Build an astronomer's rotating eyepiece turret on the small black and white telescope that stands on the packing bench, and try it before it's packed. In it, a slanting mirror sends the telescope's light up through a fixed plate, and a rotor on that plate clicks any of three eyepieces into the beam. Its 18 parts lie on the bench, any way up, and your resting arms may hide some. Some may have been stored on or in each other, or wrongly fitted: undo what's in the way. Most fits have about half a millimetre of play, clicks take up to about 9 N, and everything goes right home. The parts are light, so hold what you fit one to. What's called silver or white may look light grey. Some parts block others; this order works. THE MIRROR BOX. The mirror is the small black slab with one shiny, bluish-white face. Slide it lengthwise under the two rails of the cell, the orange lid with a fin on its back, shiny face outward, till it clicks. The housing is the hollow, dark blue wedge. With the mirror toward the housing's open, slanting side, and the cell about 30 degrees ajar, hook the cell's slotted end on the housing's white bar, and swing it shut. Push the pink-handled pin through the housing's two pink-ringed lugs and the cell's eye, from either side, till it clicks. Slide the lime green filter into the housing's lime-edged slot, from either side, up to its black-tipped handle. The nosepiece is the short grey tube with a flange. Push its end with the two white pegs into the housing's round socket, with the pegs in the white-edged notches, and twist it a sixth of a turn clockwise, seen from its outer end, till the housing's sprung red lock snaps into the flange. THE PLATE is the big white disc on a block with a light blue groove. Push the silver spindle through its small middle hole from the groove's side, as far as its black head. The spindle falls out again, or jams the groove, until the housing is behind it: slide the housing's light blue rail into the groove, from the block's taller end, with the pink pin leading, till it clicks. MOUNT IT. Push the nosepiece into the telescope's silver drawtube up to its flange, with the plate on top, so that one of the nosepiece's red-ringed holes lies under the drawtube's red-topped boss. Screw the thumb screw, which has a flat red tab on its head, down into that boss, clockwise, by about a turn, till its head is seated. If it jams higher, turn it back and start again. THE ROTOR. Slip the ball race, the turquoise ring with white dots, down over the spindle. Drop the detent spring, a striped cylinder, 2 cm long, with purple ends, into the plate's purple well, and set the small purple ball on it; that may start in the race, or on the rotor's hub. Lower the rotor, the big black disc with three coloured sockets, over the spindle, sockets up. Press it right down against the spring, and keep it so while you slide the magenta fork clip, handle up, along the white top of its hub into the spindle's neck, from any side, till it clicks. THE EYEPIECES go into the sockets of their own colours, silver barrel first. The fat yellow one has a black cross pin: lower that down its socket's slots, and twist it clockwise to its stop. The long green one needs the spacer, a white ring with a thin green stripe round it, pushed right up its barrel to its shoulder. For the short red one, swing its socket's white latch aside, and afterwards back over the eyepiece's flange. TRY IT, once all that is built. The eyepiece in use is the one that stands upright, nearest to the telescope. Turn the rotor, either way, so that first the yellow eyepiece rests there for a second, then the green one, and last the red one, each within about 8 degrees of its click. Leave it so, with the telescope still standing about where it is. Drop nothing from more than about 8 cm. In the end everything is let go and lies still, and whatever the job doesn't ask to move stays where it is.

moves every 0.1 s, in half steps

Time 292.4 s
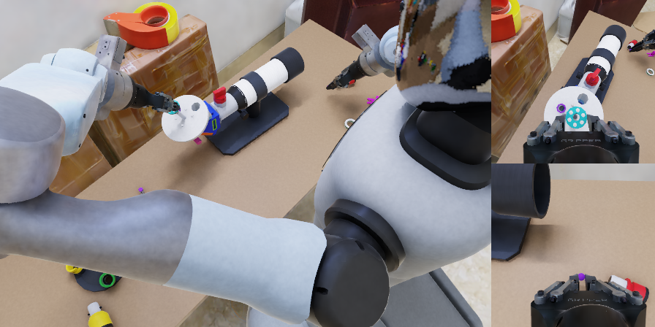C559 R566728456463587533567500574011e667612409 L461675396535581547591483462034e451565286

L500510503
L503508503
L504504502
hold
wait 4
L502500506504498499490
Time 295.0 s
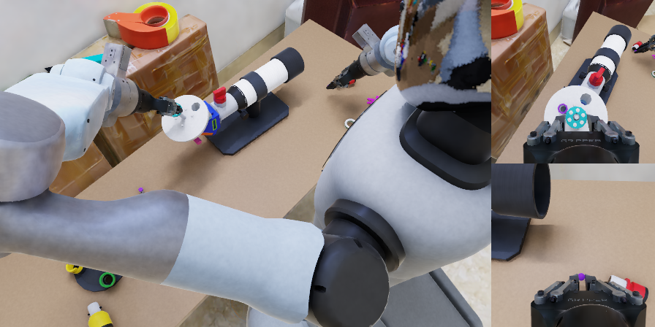C559 R566728456463587533567500574011e667612409 L462680398534581549592484464034e450567288

L504508502
L504508502
L503510503
L504510504
L503506503
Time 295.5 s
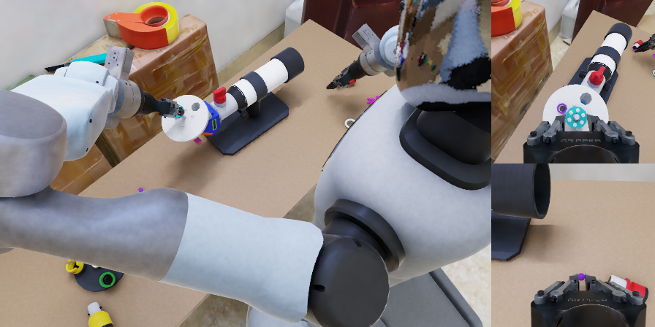C559 R566728456463587533567500574011e667612409 L463682398534581549592483464034e449568289

L503506503
L503508503
L504510502
L504508502
L504508502
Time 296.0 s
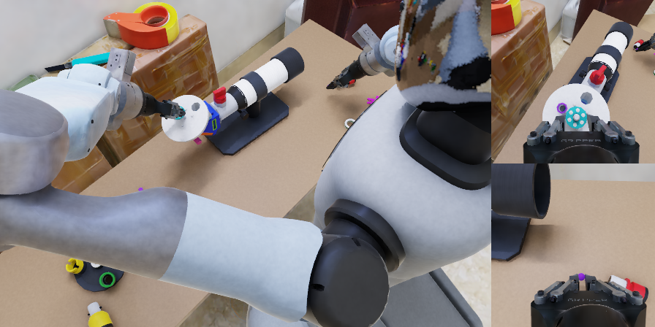C559 R566728456463587533567500574011e667612409 L463684399534581549592483464034e449569290

L504510502
L505510503
L503508503
L503508503
L503508503
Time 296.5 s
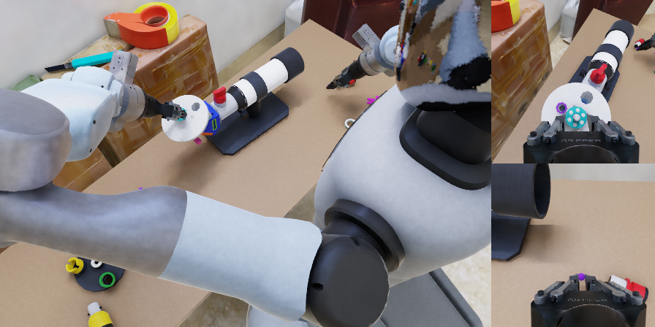C559 R566728456463587533567500574011e667612409 L463686399534581549592483464034e449570291

L504510502
L503508503
L503508503
L503508503
L503510503
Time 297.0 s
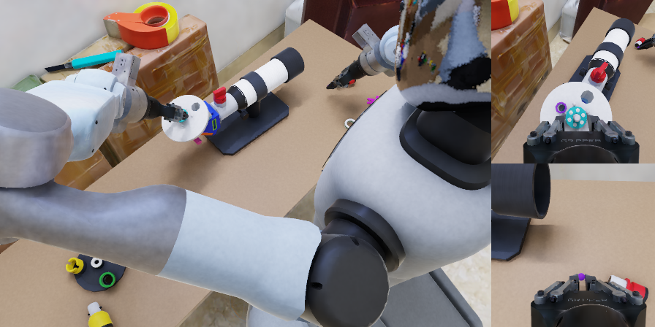C559 R566728456463587533567500574011e667612409 L464687400534581549592483464034e448571292

L503508503
L503508503
L503508503
L504510502
L504508502
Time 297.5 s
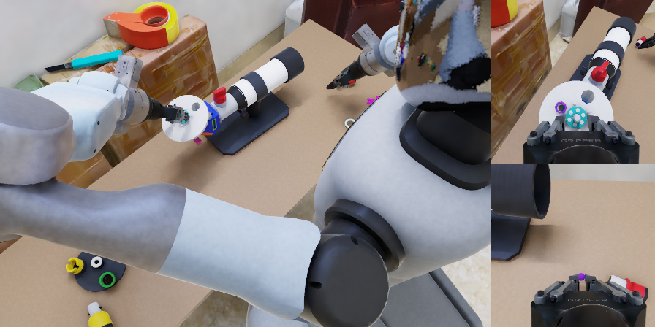C559 R566728456463587533567500574011e667612409 L465689400534581549592483464034e448572293

L504508502
L503508503
L503506503
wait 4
L500500500
hold
hold
hold
L500500500500500500514
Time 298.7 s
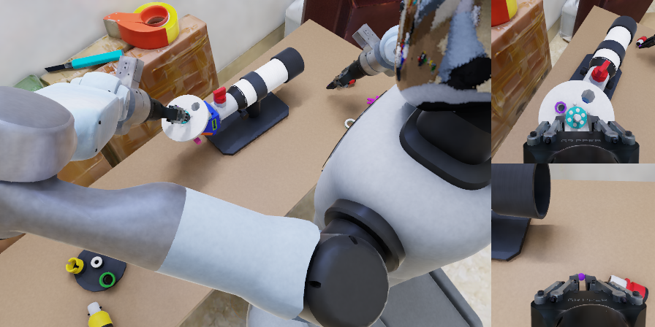C559 R566728456463587533567500574011e667612409 L465690401534581549592483464034e448572294

L500500500500500500506
hold
hold
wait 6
L498490494
L494480487
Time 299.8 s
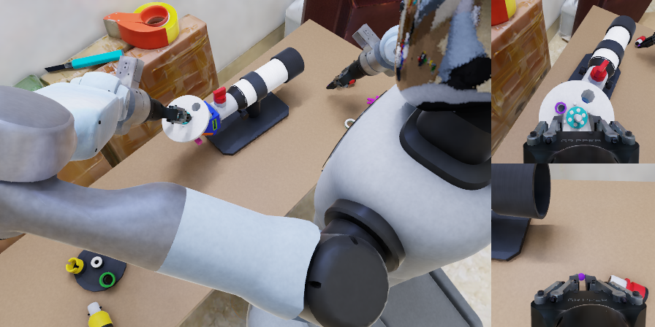C559 R566728456463587533567500574011e667612409 L465689400534581548592483463040e448571293

L481468479
L471464470500500503500
L477430480
L486396494
L491374505503500503487
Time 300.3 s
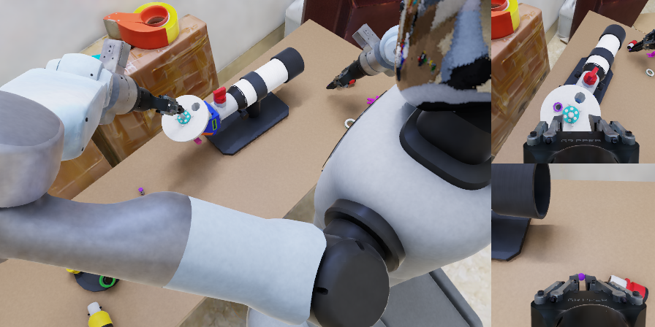C559 R566728456463587533567500574011e667612409 L463676395535581547591483463040e451565285

L491372505503498503487
L490422506503498503490
L488470505
L492498499
L492498499
L492498499
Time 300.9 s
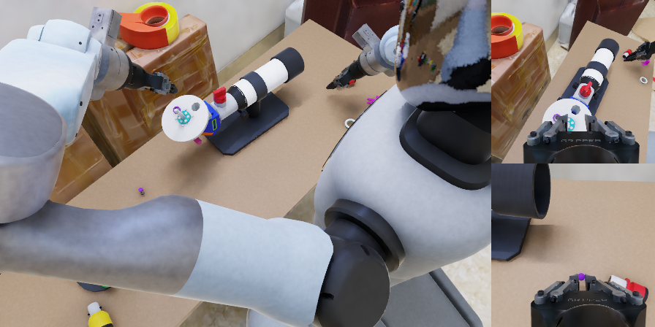C559 R566728456463587533567500574011e667612409 L462661396534581548591484463027e455558281

L493498498
L496500498
hold
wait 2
L493512498499502501500e498502507
L478544490492506509500e496508522
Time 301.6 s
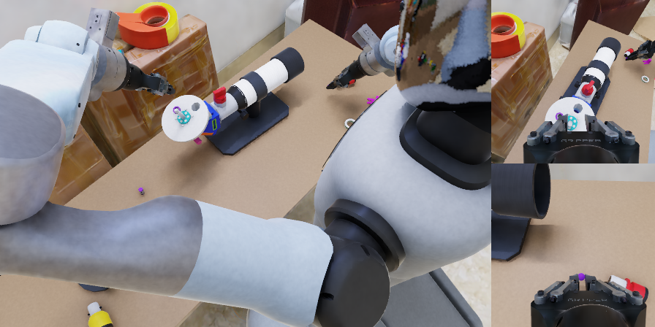C559 R566728456463587533567500574011e667612409 L460662396532582547591486462027e455559282

L459588478486514520500e492514545
L445622466480520526500e489522563
L436646452476526530500e488532577
L433656442473534532500e489542584
L433656434470540532500e490550589
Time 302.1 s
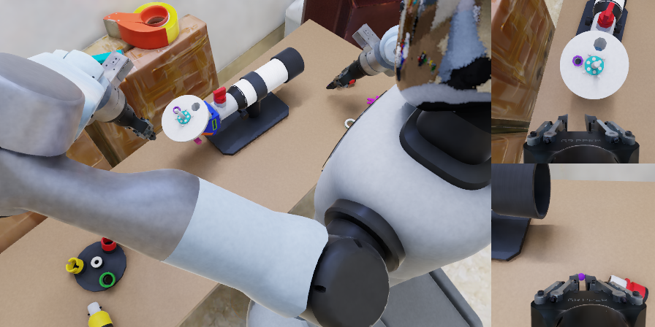C559 R566728456463587533567500574011e667612409 L444694384516596524581501442027e452566298

L437646432470542529500e493554586
L449628436472542525500e497554578
L458606444475536520500e499550565
L470578457481528514500e501542550
L485548474487518509500e501528531
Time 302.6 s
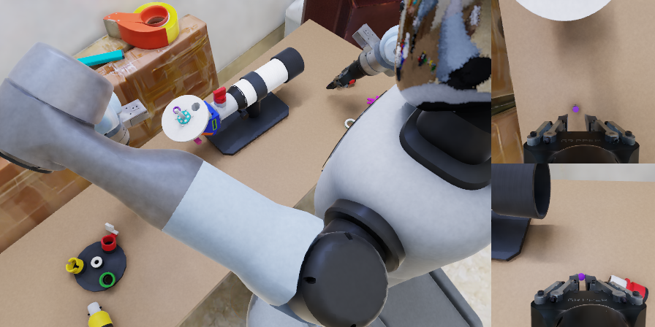C559 R566728456463587533567500574011e667612409 L433719371501600501560500420027e452576313

L498520491494508502500e500514516
L503506500
hold
L503502500
L503502500
hold
L503510503500496500500
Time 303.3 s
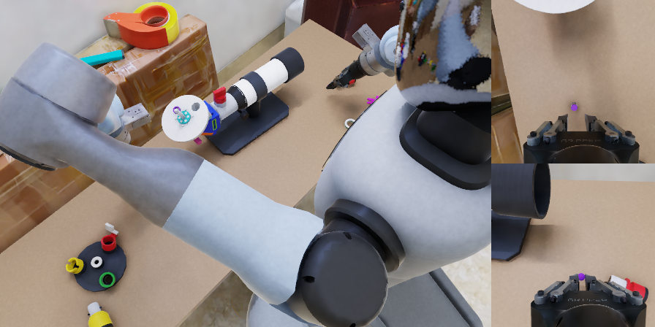C559 R566728456463587533567500574011e667612409 L432722370500600499558499418027e452578315

L503518503501492499500
L504522504501492499500
L503518503501492499500
L501516504501492499500
L501514504501492499500
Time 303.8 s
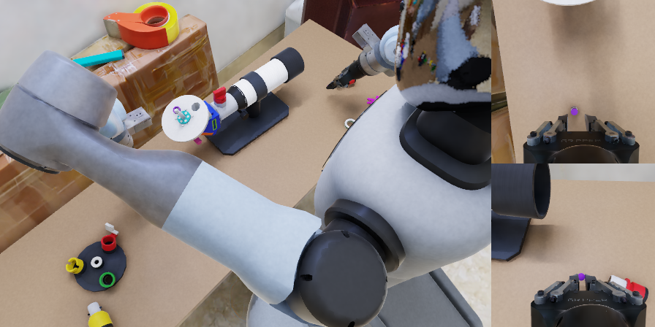C559 R566728456463587533567500574011e667612409 L433727370501600499563499422027e451582315

L501512504501494499500e488520489
L501510504500494500500e488518489
L501510504
L501510504501496499500
L500510503
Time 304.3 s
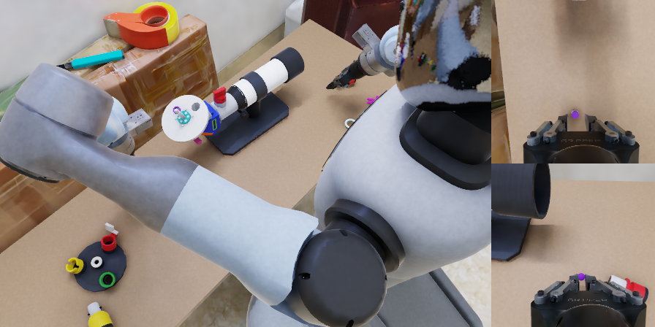C559 R566728456463587533567500574011e667612409 L433730371501600499566499425027e449585315

L500506503501496499500
L500504503
L499506501
L499508501
L500510500
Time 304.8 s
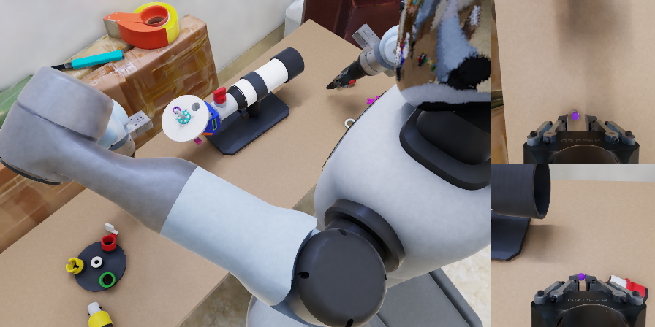C559 R566727456463587533567500574011e667612409 L433732371502600500567499426027e449587315

L500510503
L500510503
L501508504e493514493
L501504504e493510493
L501502501500498500474
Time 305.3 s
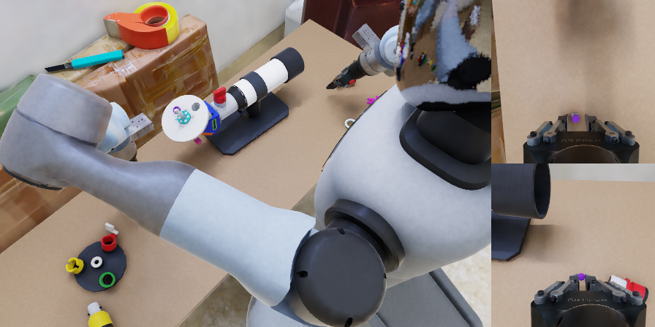C559 R566727456463587533567500574011e667612409 L433734371501600500567499426023e448589314

L499500501500500500474
L501500501501500499483
L501498501501500499490
L500498500500500500490
L501500501500500500490
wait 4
L500486500
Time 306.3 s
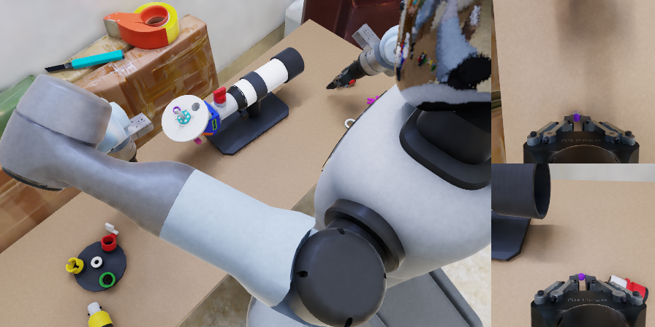C559 R566727456463587533567500574011e667612409 L433733371502600500567498426011e448588314

L500472500
L498450504
L497438505
L497410505
L497390503
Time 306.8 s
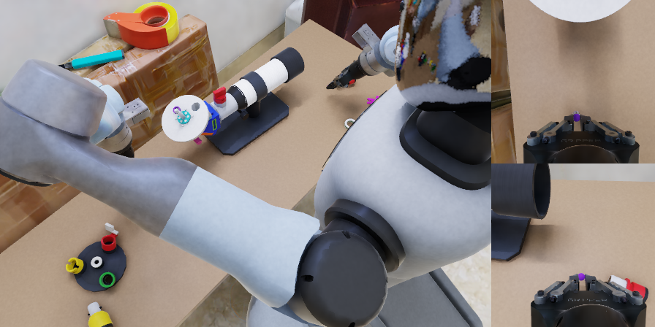C559 R566727456463587533567500574011e667612409 L434718371502600499567498425011e450579311

L496376504
L497378503
L497426503
L494472502
hold
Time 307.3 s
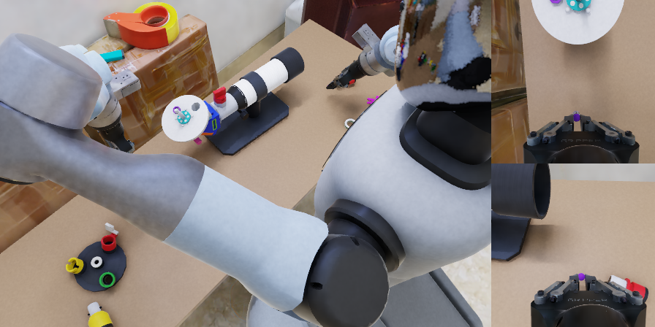C559 R566727456463587533567500574011e667612409 L433700372502600500567499425011e453567305

hold
hold
L518482532509498492490e496502493
L559438606525500477490e491510490
L588394660537504467490e488514489
L574396638534504472490e491514492
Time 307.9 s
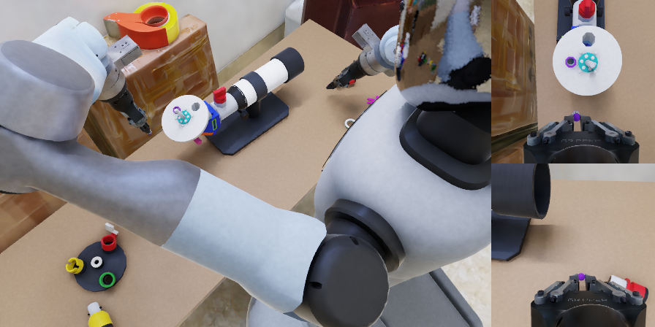C559 R566727456463587533567500574011e667612409 L444689389516598513566500425011e452569303

L529446565518502487490e495508494
L505488514
hold
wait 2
L509498508
L518494514502502496490
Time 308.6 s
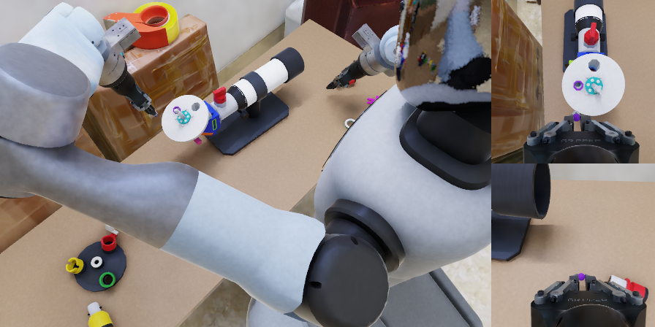C559 R566727456463587533567500574011e667612409 L449682398522595521565501424011e451570303

L524490518503502495490
L523492517504502496490
L522492515
L519494512502502496490
L518492514
